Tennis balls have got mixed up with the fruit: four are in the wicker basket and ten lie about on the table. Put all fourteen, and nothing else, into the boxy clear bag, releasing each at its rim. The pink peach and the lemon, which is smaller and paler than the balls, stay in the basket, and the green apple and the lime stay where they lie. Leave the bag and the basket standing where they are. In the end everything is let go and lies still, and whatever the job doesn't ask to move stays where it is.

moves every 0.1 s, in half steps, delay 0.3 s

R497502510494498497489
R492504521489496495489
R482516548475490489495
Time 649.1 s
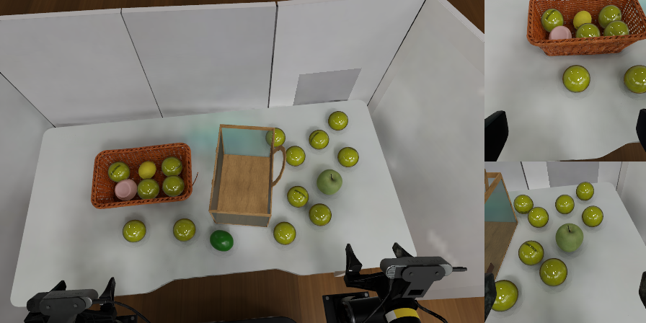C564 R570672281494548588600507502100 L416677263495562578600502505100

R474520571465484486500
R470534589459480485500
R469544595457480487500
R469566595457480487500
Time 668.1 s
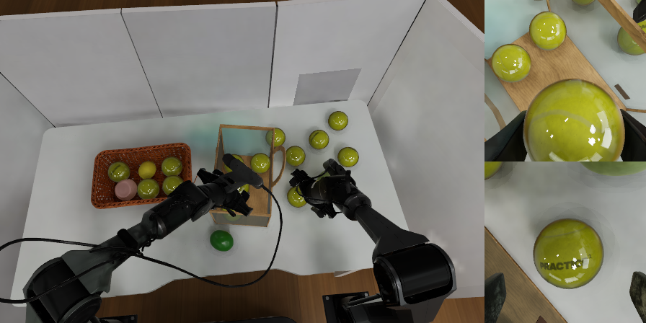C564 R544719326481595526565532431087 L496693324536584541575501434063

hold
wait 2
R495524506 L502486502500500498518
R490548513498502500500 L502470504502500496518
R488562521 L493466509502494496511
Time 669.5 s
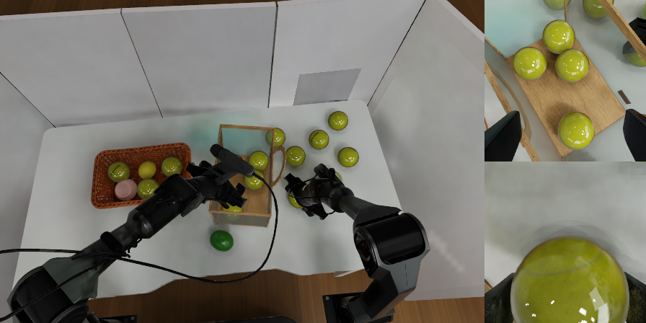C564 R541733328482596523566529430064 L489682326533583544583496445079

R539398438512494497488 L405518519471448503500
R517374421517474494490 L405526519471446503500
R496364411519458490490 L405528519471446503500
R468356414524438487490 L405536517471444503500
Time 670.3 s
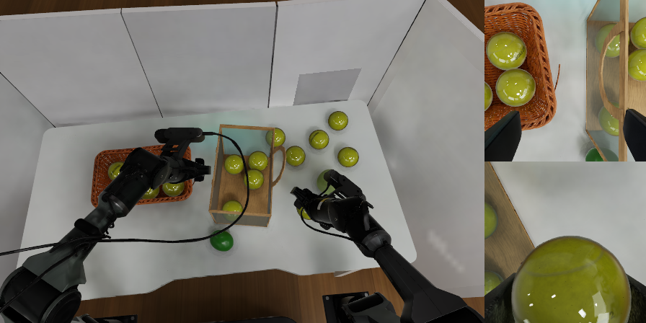C564 R541701309477592531584535459064 L460684333510593534599489501079

R361416482535386476490 L416554514473446503500
R347442521541392475490 L416556512473448505500
R339464550545398475490 L418560511473450505500
R362502593545414475490 L420562511473452505500
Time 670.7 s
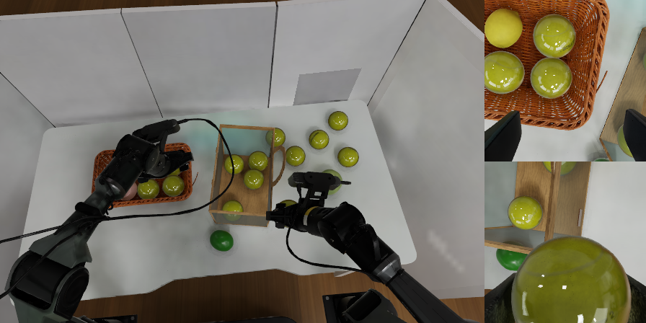C564 R521682301467590528594528522064 L446691336500597523594492533079

R385530624547428475490 L422562511475454503500
R432554637541448477490 L439562505477466503500
R470566637537462478490 L454562501481476504500
R494550604526478487490 L468548498484484502500
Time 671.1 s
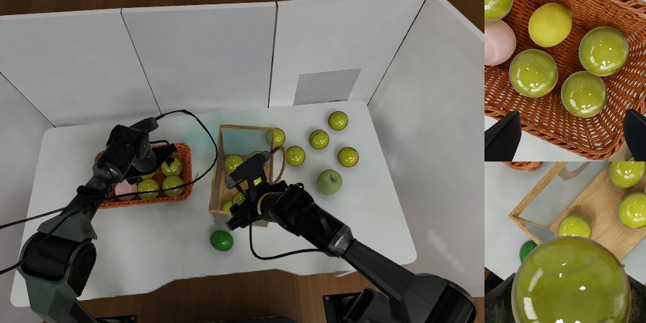C564 R497683312465590527570506571064 L434700339494599511582499558079

R498530570517488494490 L478534497488488503500
R495504540512494501490 L482520498492492501500
R495490526510498503490 L488512497494496501500
R496484520507500505490 L491508495494496501500
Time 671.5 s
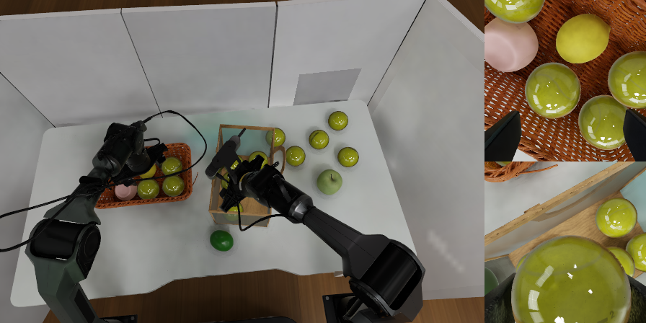C564 R495696328471590531557490582064 L429708340492600504575503566079

R496484518507500505490 L491508495494498501500
R496484516507500505490 L491508495494498501500
R496484516507502505490 L493508495494498501500
R498486514506502505490 L493506495
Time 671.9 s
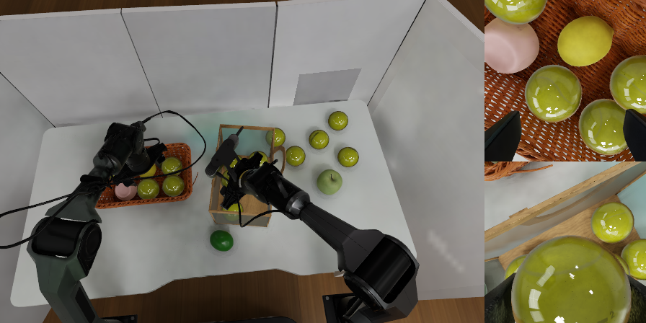C564 R494696329471590532555489583064 L428708340492600504574503567079

R499490508 L496504496
R501494506 L498502498
R500496502
hold
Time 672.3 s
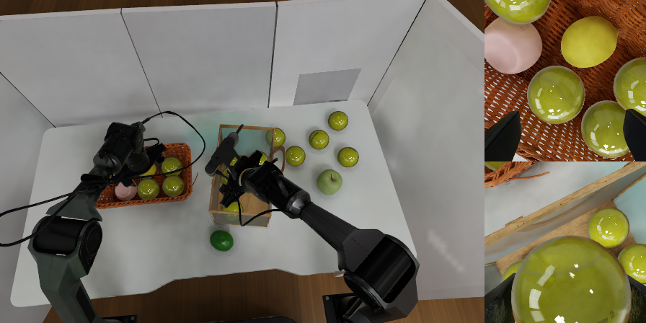C564 R494695331469589534556488582064 L427709340492600501574505567079

hold
hold
R502490496500500500525 L497526494494500499500
R505482494500500500525 L493552487488500499500
R507474495500502502517 L491568489486500498500
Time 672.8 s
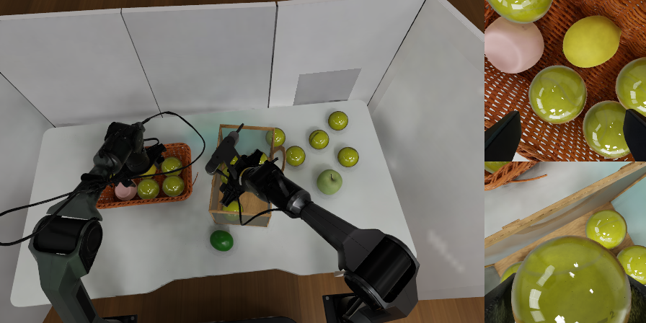C564 R494695331469589534556488582064 L427709340492600501574506568079

R509472493 L493572491484500498500
R521454496500506502500 L495566489484500498500
R532434500500510502500 L498560486484500498500
R559414511502520504500 L501542492488500497500
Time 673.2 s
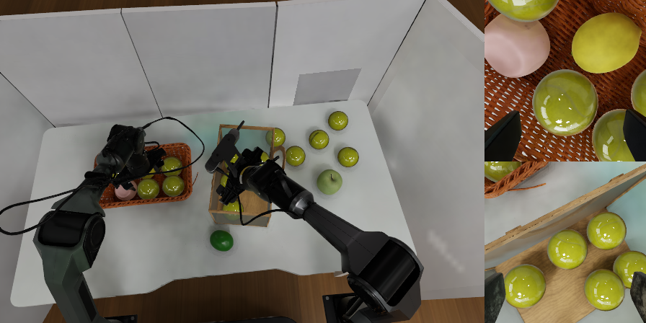C564 R494690332467587537556487582088 L425717338490599493573512567079

R581402517502526504500 L504528498492500497500
R606410526500534504500 L504522498496500498470
R617422530498538504500 L505520493498500498470
R631448533496542502500 L512486499506504497484
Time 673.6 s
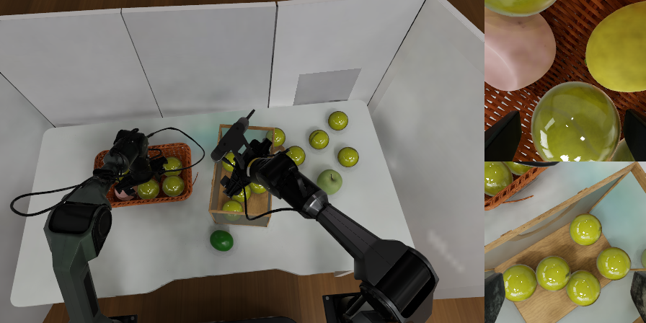C564 R501676334467584542564487576088 L424726336490598485573517566079

R637466536494544501500 L522456505515506496488
R643498537494546501500 L538412504525520493488
R643524537492548501500 L556374506537532490488
R639558536488548501500 L582358501546548487490
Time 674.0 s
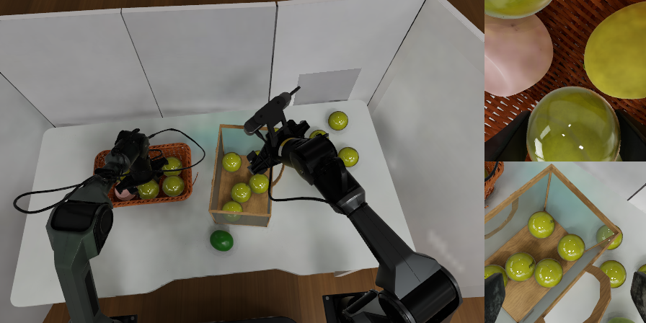C564 R521663341475582551580488559088 L424726336490599486574516565062

R635582538486546500500 L601356498550556488490
R625598535486544500500 L620366492548564487490
R617608534486540500500 L630372487546568489490
R607620528484538500500 L642378488544570489490
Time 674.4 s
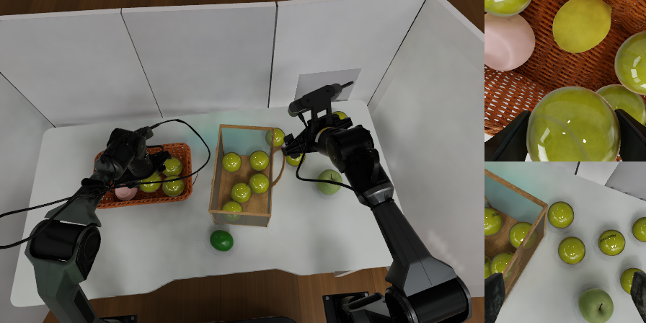C564 R545667348489584554593491534088 L434704337495599510587500549062

R602626524484534500500 L652380489542570489490
R594632519484532502500 L662410489533570490490
R589638516484530502500 L673430488529570491490
R579642513482526502500 L677468480521566492490
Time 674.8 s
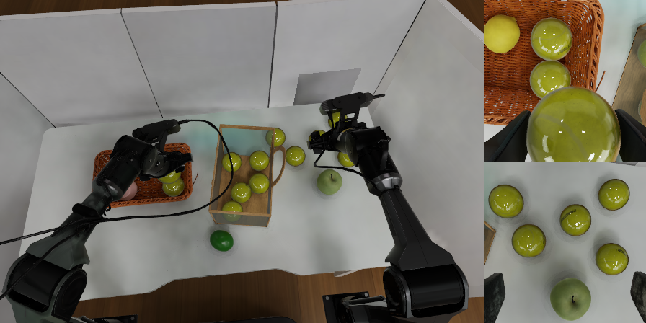C564 R564683353500587550599492513088 L455685335507595531599489511062

R573644510479524504500 L678500474517562496490
R561626511482518502500 L650554459506552499490
R551606514486514502500 L621592447500544502490
R533576510490508501500 L571580458498528504490
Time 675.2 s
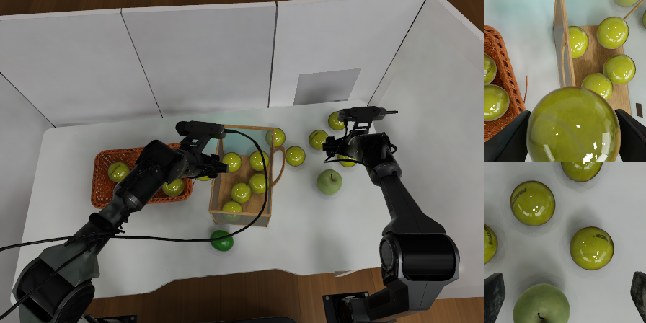C564 R578704357507590542600494497088 L482678332522591536595488472062

R521554508492506501500 L533558472498516504490
R510532503494504499500 L514524487500506498490
R504520498 L510504497
R500516496 L510498499505502494490
